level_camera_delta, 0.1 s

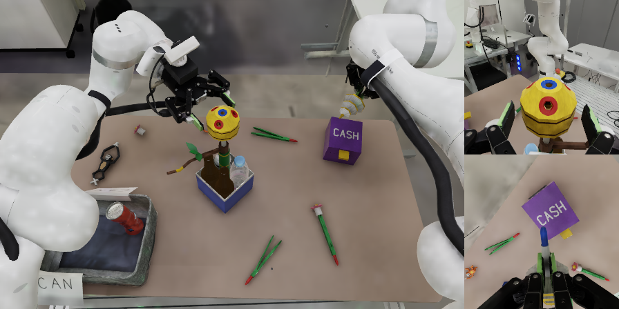R 345 691 595, -2 100 2, 72 3 -69, 10. L -28 601 456, 66 16 -74, -75 0 -66, 88. Camera 952, 0 86 51, 100 0 0

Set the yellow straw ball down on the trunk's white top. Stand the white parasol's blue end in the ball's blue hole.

R493480497496500504490 L494494508500501500500
